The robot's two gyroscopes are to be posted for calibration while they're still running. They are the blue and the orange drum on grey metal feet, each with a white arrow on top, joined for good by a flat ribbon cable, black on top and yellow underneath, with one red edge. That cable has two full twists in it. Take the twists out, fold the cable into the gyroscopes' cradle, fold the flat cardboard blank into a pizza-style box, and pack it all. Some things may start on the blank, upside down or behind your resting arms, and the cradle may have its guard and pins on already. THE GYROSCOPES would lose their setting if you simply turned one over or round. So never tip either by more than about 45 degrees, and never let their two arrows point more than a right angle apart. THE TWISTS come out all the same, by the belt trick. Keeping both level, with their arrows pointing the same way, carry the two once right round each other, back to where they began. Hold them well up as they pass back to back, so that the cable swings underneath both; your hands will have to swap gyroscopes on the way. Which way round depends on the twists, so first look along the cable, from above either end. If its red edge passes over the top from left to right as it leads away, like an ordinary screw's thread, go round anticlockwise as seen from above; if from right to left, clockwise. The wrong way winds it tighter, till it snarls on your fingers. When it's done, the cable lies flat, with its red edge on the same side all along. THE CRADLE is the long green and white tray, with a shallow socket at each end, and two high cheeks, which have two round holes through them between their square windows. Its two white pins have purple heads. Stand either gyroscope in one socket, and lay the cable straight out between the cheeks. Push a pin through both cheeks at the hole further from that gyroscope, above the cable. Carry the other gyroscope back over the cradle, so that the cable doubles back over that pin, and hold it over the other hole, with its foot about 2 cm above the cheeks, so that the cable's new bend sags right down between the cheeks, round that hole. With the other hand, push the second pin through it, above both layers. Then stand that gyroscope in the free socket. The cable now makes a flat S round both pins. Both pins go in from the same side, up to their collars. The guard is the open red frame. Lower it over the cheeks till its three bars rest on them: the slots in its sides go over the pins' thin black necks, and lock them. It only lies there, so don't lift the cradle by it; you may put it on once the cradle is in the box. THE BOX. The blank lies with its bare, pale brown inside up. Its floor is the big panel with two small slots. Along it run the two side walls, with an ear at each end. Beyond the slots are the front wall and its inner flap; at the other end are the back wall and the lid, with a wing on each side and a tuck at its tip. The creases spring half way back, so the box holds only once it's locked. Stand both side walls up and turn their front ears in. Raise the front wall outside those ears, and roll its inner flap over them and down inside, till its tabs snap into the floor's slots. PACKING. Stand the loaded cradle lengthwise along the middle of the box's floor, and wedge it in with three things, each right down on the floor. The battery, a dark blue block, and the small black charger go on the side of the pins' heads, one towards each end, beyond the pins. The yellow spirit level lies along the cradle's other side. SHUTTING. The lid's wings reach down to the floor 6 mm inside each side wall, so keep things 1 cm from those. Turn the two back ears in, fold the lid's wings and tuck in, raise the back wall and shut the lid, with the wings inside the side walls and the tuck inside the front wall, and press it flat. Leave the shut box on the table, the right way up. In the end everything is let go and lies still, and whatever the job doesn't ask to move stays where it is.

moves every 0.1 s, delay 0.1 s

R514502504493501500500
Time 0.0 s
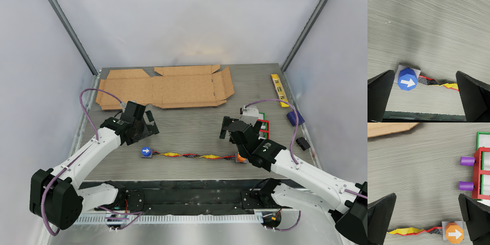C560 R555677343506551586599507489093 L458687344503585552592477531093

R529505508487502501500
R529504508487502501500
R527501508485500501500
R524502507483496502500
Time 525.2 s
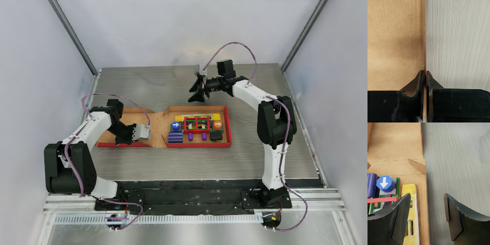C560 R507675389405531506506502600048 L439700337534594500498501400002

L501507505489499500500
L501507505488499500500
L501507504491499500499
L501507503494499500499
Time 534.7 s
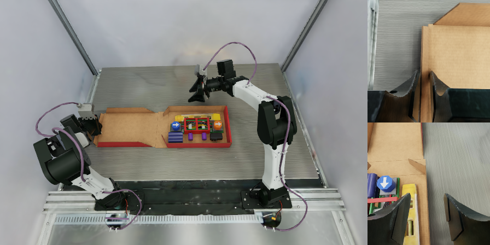C560 R507675389405530506506502600048 L391706369499554584600499501011

L504498500500501500489
L505498500500502499492
L504498500500502500494
hold
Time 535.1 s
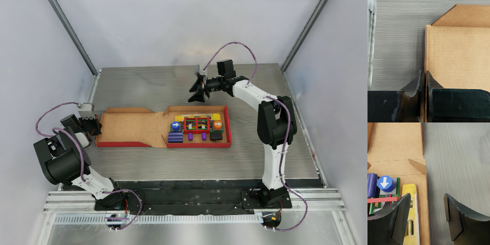C560 R507675389405530506506502600048 L392705369501553585600498500002

hold
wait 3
L501493500499500502499
L501486501499500504499
L502475501499500506499
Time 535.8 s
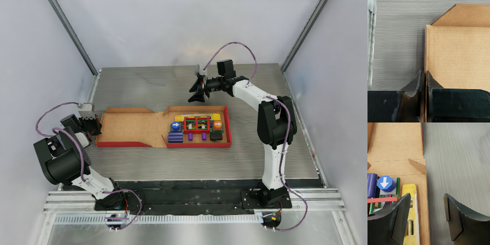C560 R507675389405530506506502600048 L392705369500553585600500500002

L503466501499500507499
L505458501499499509499
L507453502499499510499
L511449502499499513499
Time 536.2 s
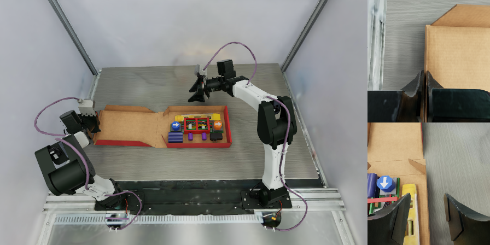C560 R507675389405530506506502600048 L394693369494553585599512500002

L513447502499500515499
L516447502499499517499
L517447502499499518499
L519448502499499518499
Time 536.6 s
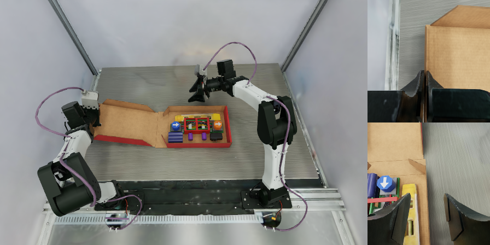C560 R507675389405530506506502600048 L399679369486551585596527499002

L521449502499499518499
L523450501499499519499
L524451501499499519499
L525453500499499520499
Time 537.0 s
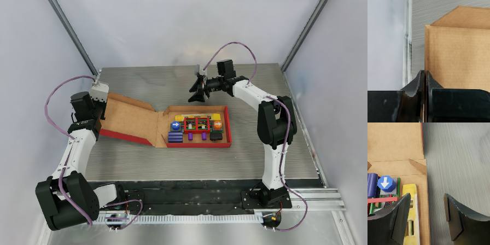C560 R507675389405530506506502600048 L407665369477548585589545499002

L526454500500499520499
L528455499500498521499
L529455499500498521499
L531455499500498521499
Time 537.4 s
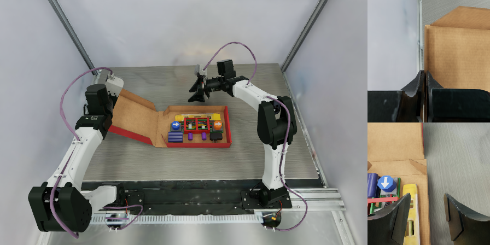C560 R507675389405530506506502600048 L417654370469543585579561498002

L531457499500498522499
L532461499499498522499
L533463500499498522499
L534465500499498522499
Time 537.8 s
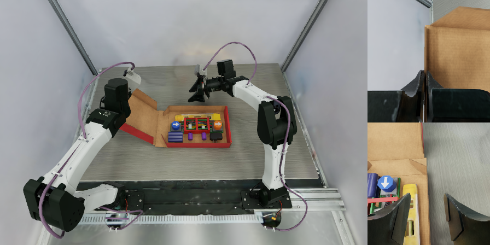C560 R507675389405530506506502600048 L430643369462535585566576498002

L535467500499498522499
L524475501499498517499
L526477501499498517499
L529477501499498517499
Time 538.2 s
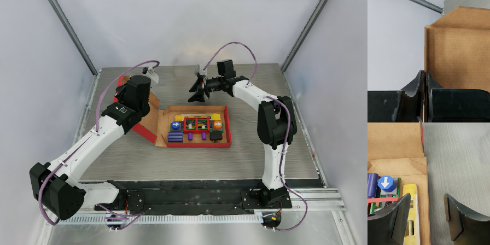C560 R507675389405530506506502600048 L440636370457528586552585498002

L536476501499498520499
L536478501499498520499
L524483501499498515499
L520485501499498513499
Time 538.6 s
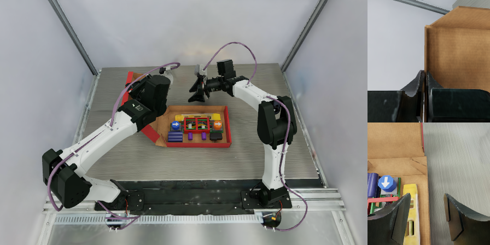C560 R507675389405530506506502600048 L453632370453520586537593499002

L518486502499498512499
L519486502500498512499
L513488502500498510499
L511489502499498509499
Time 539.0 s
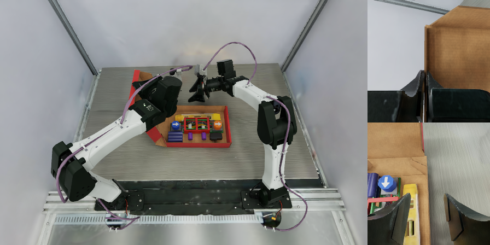C560 R507675389405530506506502600048 L458630369451516586529596499002

L510490502499499507499
L510490502499499507499
L510491502500499507499
L509491502500499507499
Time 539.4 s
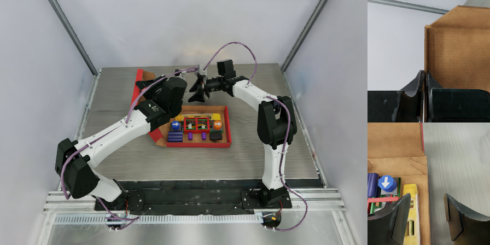C560 R507675389405530506506502600048 L460630369450514586525597499002

L509491502500499507499
L510492502500499506499
L508493502500499505499
L506494502500499503499
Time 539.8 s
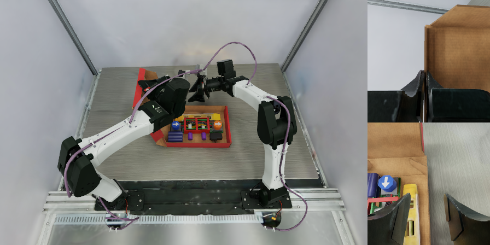C560 R507675389405530506506502600048 L463629369450512586521598499002

L504494502
L503494502
L503495502
L502494502
L502494502
L503495502
L503495502
L503494503
L502494502
L502494502
L503494503
L503495503
L502495502
L503494502
L502494502
L502494502
L502494502
L502494502
L502495502
L502495502
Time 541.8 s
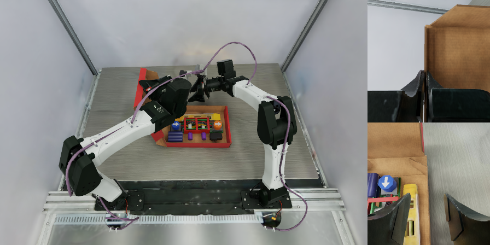C560 R507675389405530506506502600048 L464628370450511586520598499002

L500496502
L499496501
L499497501
L500497501
L499497501
L499497501
R486502499 L499497501
R473503498 L499497501
R461505498500500500494 L499497501
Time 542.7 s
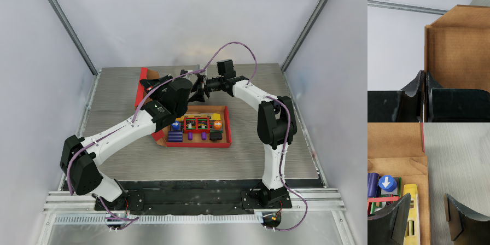C560 R506675389405530506507501600048 L464628370450511586520598499002

R453507498499501500494 L499497501
R451510501499502500494 L500497500
R453512506499503499500 L499497500
R460512509499504499500 L499497500
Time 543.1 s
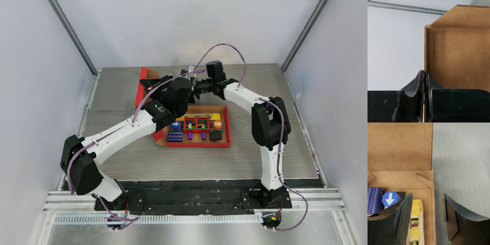C560 R492675386405530503503501600041 L464628370450511586520598499002

R465511511499504499500 L499498500
R470510510499504499500 L499498500
R472509510500504499500 L499498500
R474510509500504499500 L499498500
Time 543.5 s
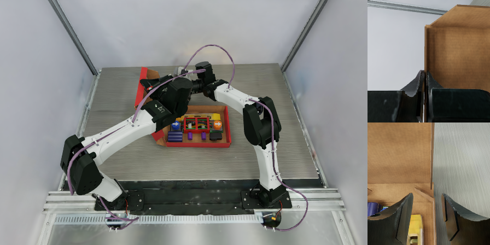C560 R483676387405530504504501600041 L464628370450511586520598499002

R476510508500503499500 L499498500
R478510508499503500500 L499498500
R484509508499503500500 L498498500
R486509507499503499500 L498498500
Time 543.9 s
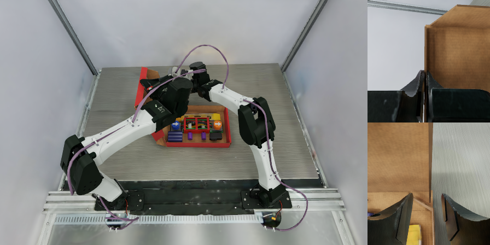C560 R478677387405530504505501600041 L464628370450511586519598499002

R486508506 L499498500
R484508506 L499498500
R483510504 L499498500
R484512503 L499498500
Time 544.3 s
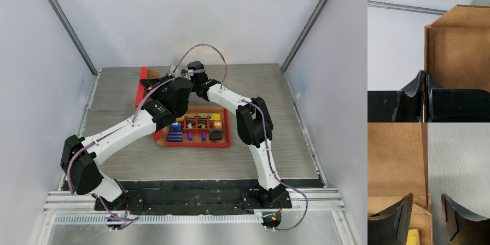C560 R476676388405529505505500600041 L464628370450511586519598499002

R488513504 L499498500
R491512503498502499500 L499498500
R493511504 L499498500
R494511504 L499498500
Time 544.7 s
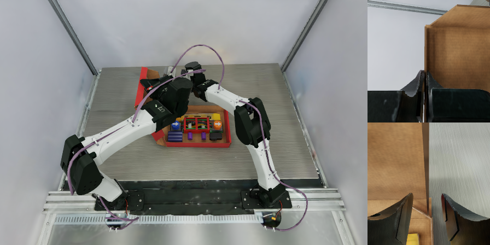C560 R474676388405530505505501600041 L464628370450511586519598499002

R494511504 L499498500
R494511504
R494511504
R494511504
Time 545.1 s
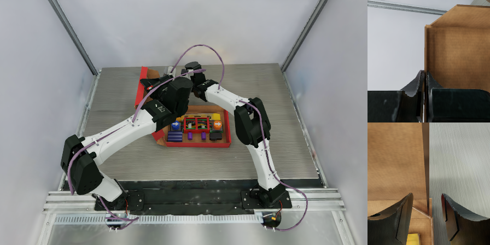C560 R474677388405530505505501600041 L464627370450511586519598499002

R494509503
R495504502
R496498501
R497494502
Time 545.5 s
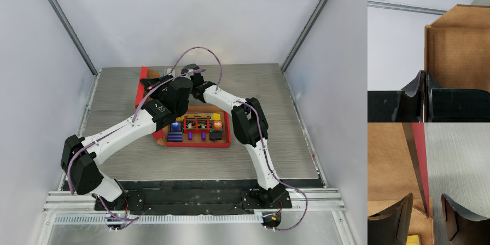C560 R473681388405531505507503600041 L464627370450511586519598499002

R498494502
R499495502
R499496501
R499496501
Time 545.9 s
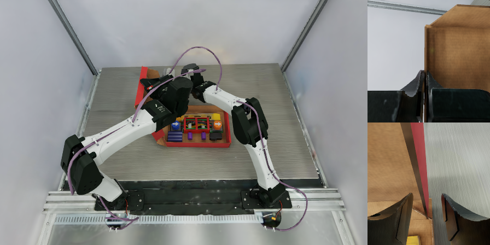C560 R473680389405531506507502600041 L464627370450511586519598499002

R499496501
R499496501
R499496501
R499496501
R499496501
R499497501
R499497501
R499498500
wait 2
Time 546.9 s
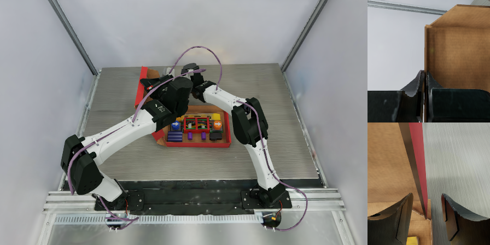C560 R473679389405530506507502600041 L464627370450511586519598499002

hold
R500499499501500500486
R500500498501500500486
R500500497502500500476
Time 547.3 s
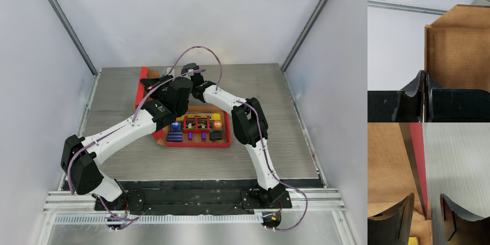C560 R473679389405530506507501600028 L464627370450511586519598499002

R501500496502500499485
R501501496501500499477
R502501496500500499487
R503501497500500499494
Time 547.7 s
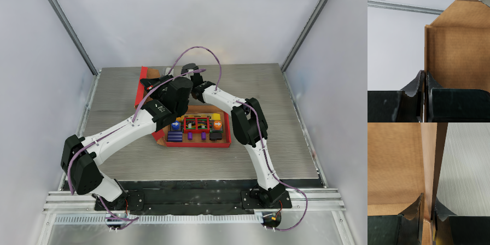C560 R472679388405530505505501600003 L464627370449511586519598499002

R504501500
R504500500
R504500500
R504500500
R504500500
R504500500
R504500500
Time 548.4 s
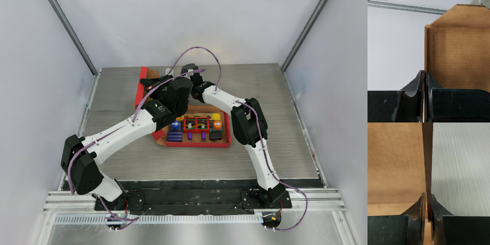C560 R472679388405530505505500600003 L464627370449511586519598499002

R504500500
R504500500
R504500500
R503501499
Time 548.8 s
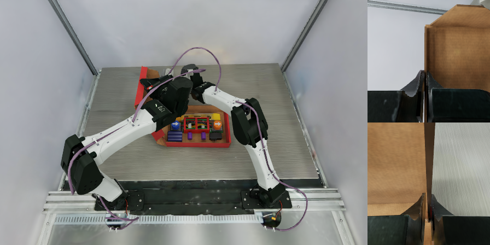C560 R472679388405529506506500600003 L464627370449511586519598499002

R503500499
R503501499
R503501499
R503500499
R503500499
R503500499
R503501498
R503501498
R502501498
R502501498
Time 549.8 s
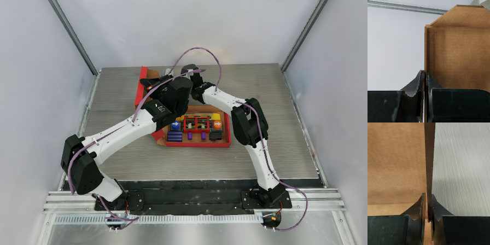C560 R472679388405529506507500600003 L464627370449511586519598499002

R502501498
R502501498
R502501498
R502501498
R502501498
R502501498
R501501498
R501501498
R501502498
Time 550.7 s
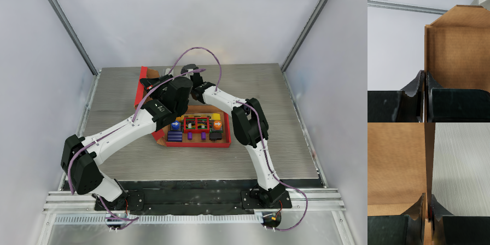C560 R472679388405530507507500600003 L464627370449511586519598499002

R501502498
R501502498 L500501500500500500523
R500502498 L500501500500500500523
R500502498 L501501500500500500519
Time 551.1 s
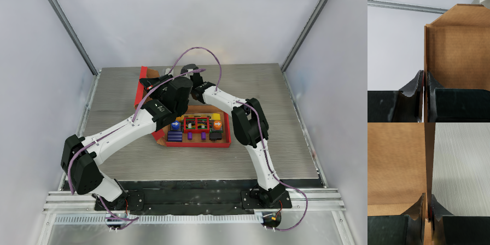C560 R472679388405530507507500600003 L463626369447510584517599499023

R500503498 L504503502
R501503499 L505504504500503498500
R501503499 L505504505500504497500
R500503499 L505504505500504497500
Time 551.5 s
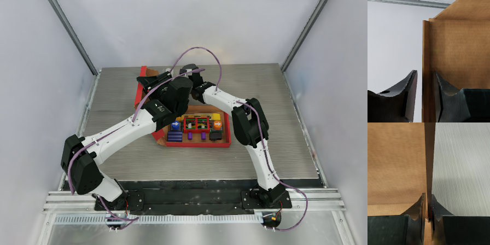C560 R472679388405530507507500600003 L462626369445509583515599499024

R500503498 L506504505500504497500
R500503498 L506504505500504496500
R500503499 L513504503500506496500
R501503499 L521503501500508496500
R500503499 L527502499501510495500
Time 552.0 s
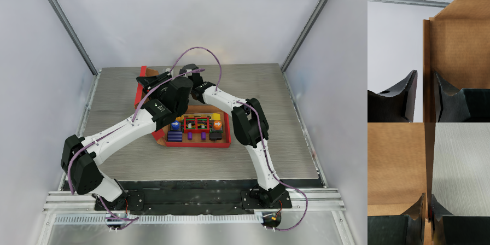C560 R472679388405530507507500600003 L463626368445509583514599498024

R500503498 L533503497501512495500
R500503498 L534504497501512495500
R500502499 L533504498500511495500
R500502499 L524485499498510491495
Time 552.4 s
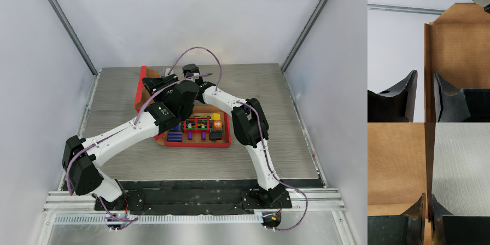C560 R472679388405530507507500600003 L470624365452509587514599497024

R500503499 L515468500495509487495
R500502498 L508458500493509484490
R500502499 L504462498489511483493
R500503499 L500485499485514486492
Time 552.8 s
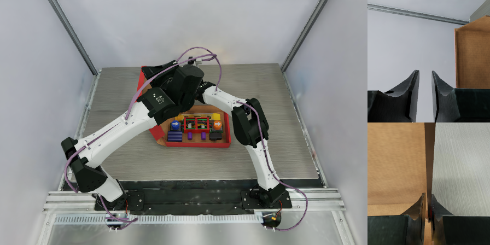C560 R472679388405530507507500600003 L470603364457513589530595501014

R500503499 L497504502481517487500
R500502498 L492524504479520487500
R500502498 L487528505480521483500
R500503498 L483528504482523479500
